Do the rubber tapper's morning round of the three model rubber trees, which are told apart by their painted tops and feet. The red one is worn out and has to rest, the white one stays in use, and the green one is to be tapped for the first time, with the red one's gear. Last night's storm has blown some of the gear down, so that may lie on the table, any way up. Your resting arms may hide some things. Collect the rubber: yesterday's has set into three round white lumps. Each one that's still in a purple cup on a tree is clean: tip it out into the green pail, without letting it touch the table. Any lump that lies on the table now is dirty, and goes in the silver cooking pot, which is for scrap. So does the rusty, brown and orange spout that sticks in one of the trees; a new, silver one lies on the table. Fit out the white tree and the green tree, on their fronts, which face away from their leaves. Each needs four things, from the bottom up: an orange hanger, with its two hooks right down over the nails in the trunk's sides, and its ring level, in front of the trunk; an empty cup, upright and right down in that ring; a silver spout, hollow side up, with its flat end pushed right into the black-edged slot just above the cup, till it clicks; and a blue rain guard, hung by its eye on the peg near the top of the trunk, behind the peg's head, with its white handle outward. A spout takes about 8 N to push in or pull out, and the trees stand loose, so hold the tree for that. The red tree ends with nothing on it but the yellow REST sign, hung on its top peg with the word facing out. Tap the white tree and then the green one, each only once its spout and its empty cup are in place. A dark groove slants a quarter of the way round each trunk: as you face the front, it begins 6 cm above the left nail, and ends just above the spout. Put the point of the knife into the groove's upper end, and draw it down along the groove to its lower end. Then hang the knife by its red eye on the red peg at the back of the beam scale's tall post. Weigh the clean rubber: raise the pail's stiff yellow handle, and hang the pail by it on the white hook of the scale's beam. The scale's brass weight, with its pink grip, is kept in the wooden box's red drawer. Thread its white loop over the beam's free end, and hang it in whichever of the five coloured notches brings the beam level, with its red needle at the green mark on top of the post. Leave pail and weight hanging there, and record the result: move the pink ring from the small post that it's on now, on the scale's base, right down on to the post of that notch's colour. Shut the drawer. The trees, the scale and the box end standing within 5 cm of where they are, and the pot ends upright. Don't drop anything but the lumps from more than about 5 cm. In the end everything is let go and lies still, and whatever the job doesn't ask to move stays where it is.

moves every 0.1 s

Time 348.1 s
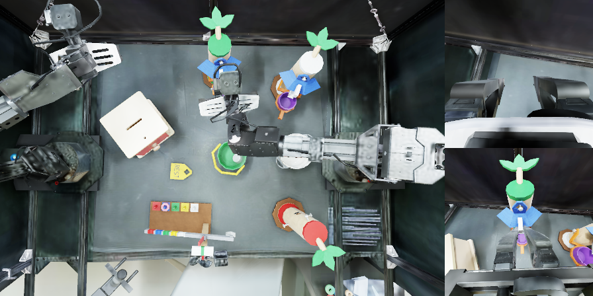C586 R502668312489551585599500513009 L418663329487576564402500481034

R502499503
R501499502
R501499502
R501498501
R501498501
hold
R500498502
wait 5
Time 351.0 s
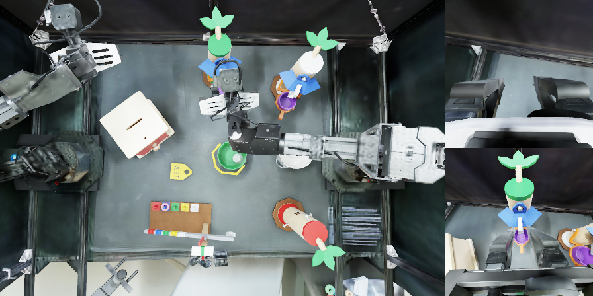C586 R503668312489554584599500513025 L418663329487576564402500481034

R501482476
R501486472500498500500
R501491474500497498500
R496499480502489495500
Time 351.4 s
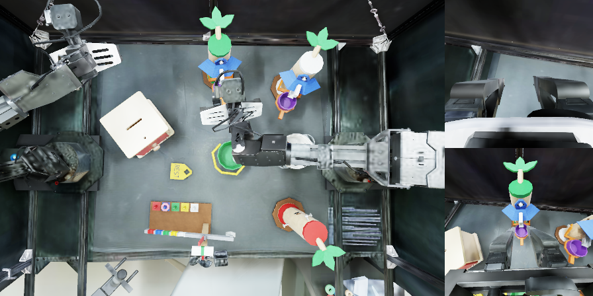C586 R503664304487553584599499516025 L418663329487576564402500481034

R491505484504481492500
R484514482506471488500
R479519478507464485500
R477523478509461484540
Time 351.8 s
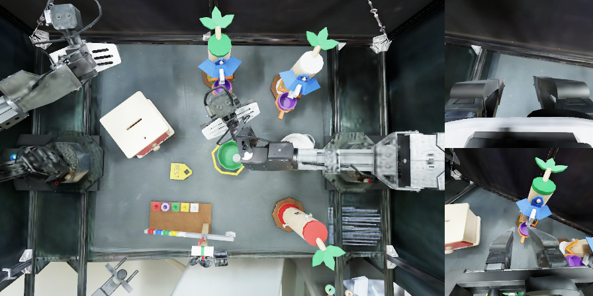C586 R497667300466551579586483548032 L418663329487576564402500481034

R477523480510460484540
R477528479511460482531
R478531479512460482512
R480531480513461483500
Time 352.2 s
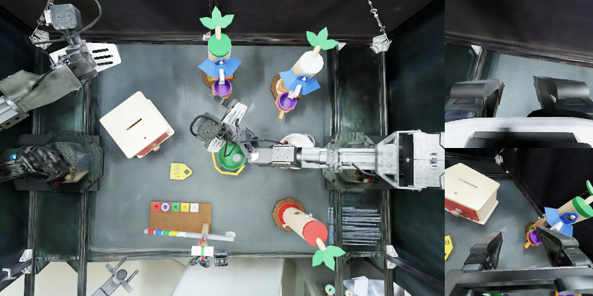C586 R488674292440549563547459578069 L418663329487576564402500481034

R482532479514461482500
R483531478515461482500
R484531478515461482500
R484528478516462483500
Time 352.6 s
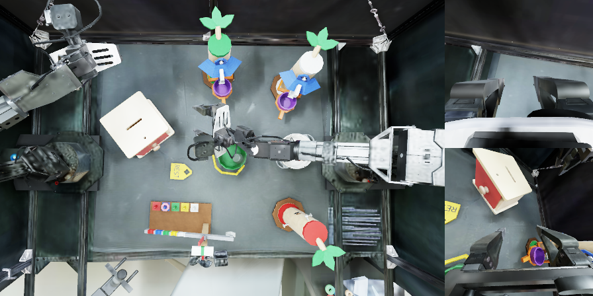C586 R480681285424552539497437578069 L418663329487576564402500481034

R483523478516462485500
R483519478517462486500
R484518477518462486500
R486517478519463487500
